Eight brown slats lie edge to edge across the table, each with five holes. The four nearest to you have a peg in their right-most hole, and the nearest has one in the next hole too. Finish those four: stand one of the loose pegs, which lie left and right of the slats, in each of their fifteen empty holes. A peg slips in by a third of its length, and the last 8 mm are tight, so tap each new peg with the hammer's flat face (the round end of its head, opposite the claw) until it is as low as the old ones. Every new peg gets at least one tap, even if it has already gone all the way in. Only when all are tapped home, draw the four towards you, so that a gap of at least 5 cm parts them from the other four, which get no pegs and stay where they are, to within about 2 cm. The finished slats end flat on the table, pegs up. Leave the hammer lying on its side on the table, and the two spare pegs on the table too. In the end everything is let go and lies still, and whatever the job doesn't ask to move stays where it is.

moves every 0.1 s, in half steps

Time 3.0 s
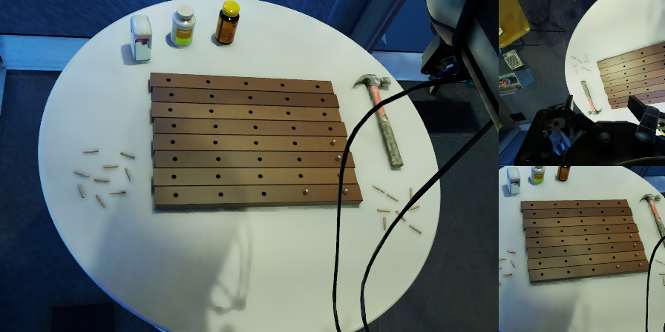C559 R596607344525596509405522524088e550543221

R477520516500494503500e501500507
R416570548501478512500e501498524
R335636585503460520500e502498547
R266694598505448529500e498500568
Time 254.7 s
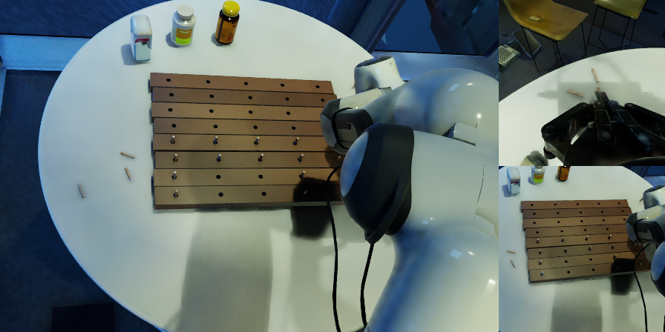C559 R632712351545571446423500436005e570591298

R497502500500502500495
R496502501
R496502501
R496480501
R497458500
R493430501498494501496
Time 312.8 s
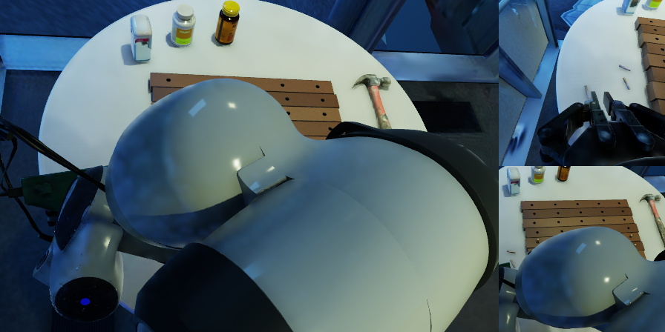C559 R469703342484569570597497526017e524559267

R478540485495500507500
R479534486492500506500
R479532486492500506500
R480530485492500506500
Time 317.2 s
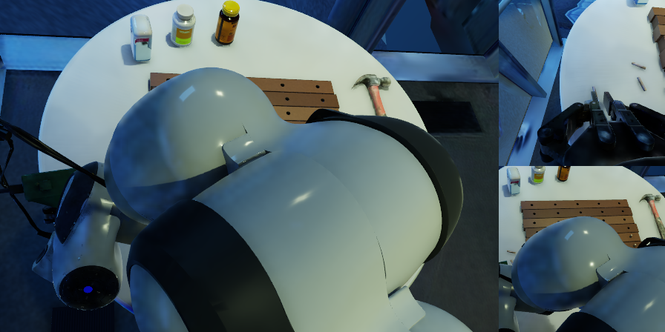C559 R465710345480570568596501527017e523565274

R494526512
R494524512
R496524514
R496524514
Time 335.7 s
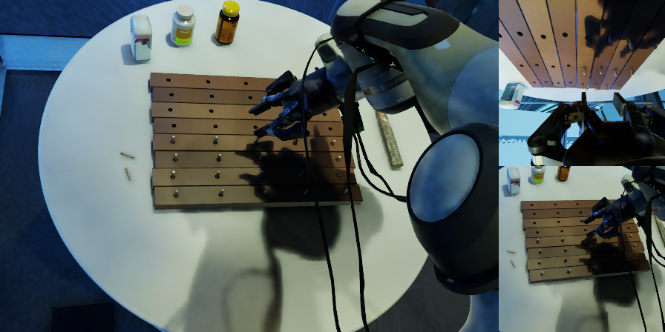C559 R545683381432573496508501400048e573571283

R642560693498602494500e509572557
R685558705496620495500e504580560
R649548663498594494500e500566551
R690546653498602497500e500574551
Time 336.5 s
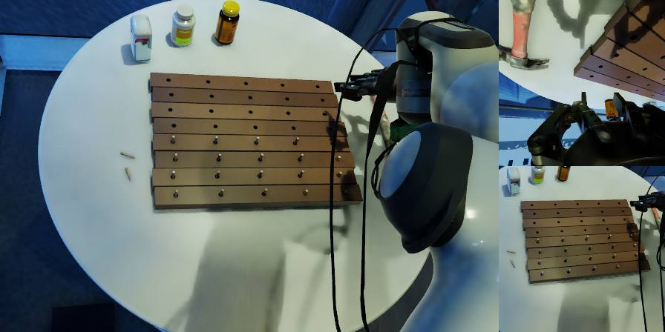C559 R599690420462573557416498447048e576585292

R708514573506596498500e489574544
R679512552508582497500e490570539
R623512540505558496500e489560531
R566516529503532495500e490546526
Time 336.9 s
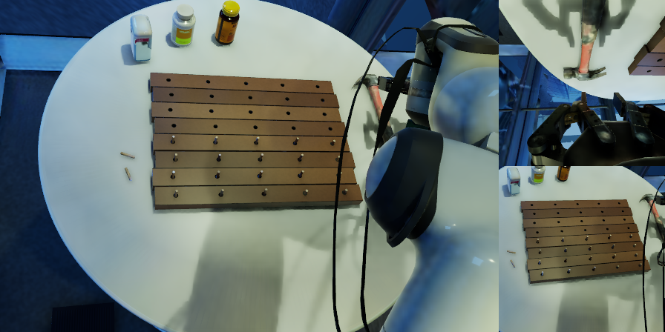C559 R625689425486571569401497484048e576591295

R528516526501516494500
R510516523499506493500
R506516518498504491500
R507516515500502490500
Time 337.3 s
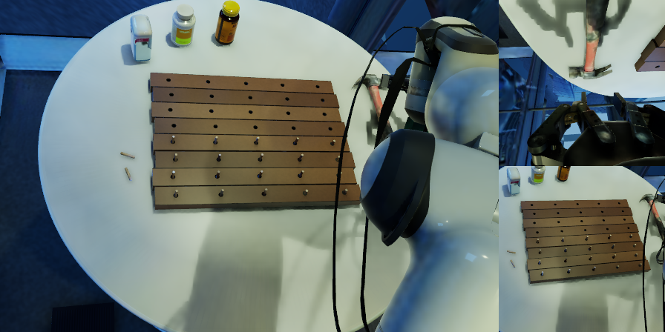C559 R627689426489570570401496488048e576593296

R508518514500502490500
R504516512498500491500
R503512508498500494500
R504506505
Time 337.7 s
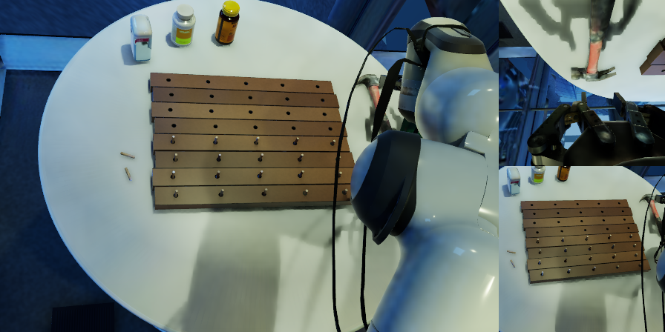C559 R627691428492571570401500489048e574595298

hold
hold
R502498496
hold
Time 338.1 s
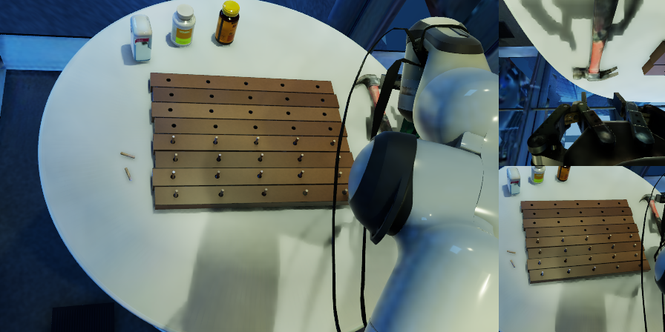C559 R628691428492571570401500489048e574596298

R498500497
R498500497
R498500497
R498500497
R498500497
R498500497
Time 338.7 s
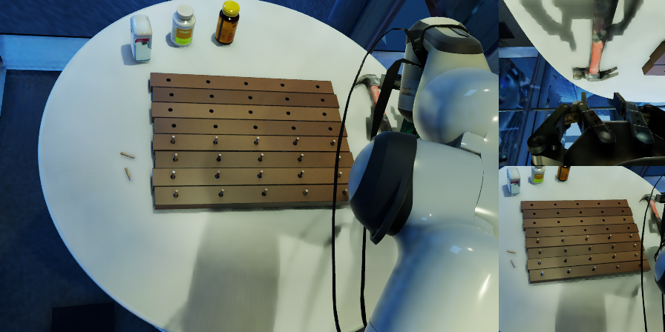C559 R628691428493571570401500489048e574596298

R496512508
R496526518
R498550530
R498566540
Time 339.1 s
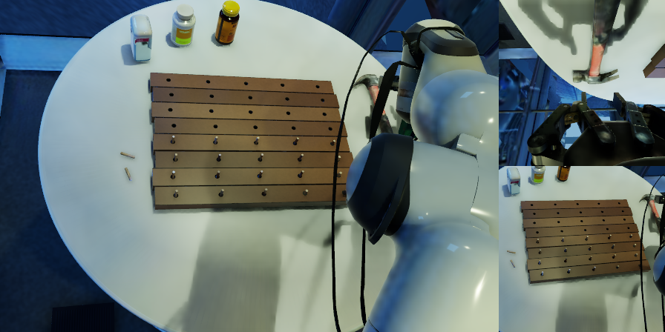C559 R628695429492572569401500489048e575599299

R497560538
R497558535
R498550532
R501544530
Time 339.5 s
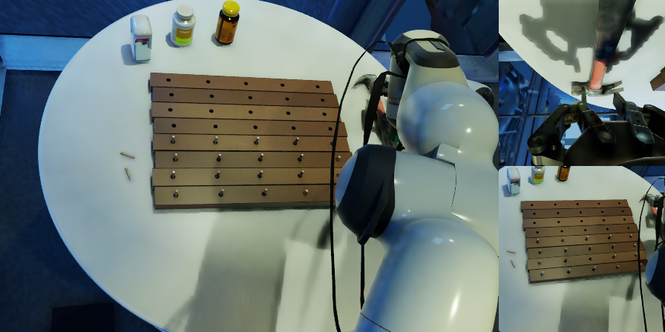C559 R627704432492572568401500489048e575607301

R500532526
R502526522
R502522519
R502520516
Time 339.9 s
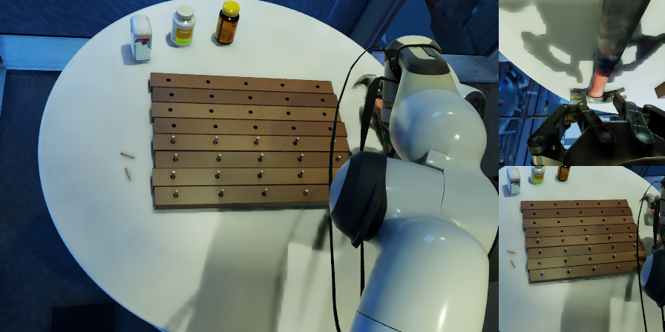C559 R627708433492572569401500489048e576612302

R503520513
R504516512
R504516512
R503516510
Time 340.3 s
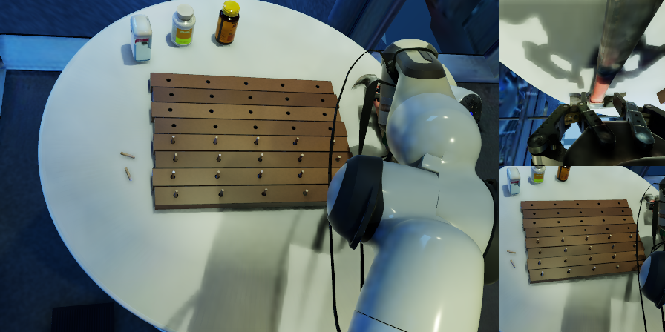C559 R627710433492572568401500488048e576614303

R503516510
R503512510
R503506510
R503502510
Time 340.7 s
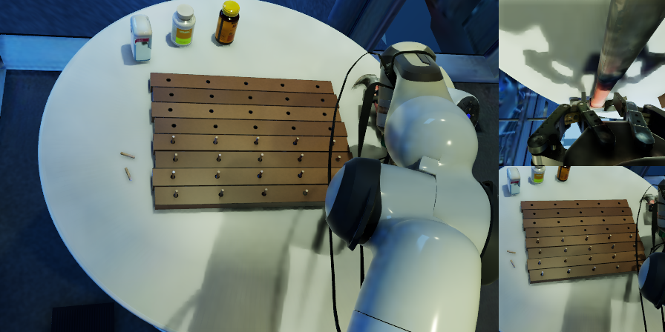C559 R627712433492573568401500488048e576616303

R503500510
R503500510
R503500510
R503502508
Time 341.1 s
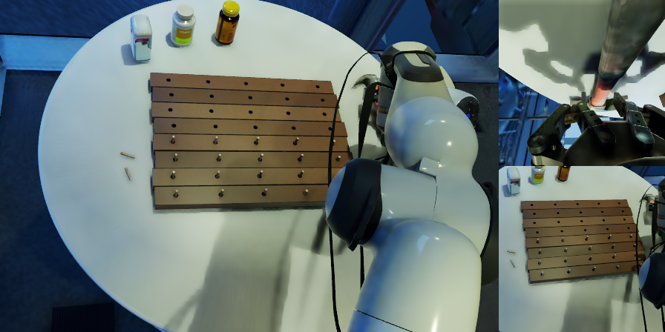C559 R627712434492572569401499489048e576617303

R502502506
hold
hold
hold
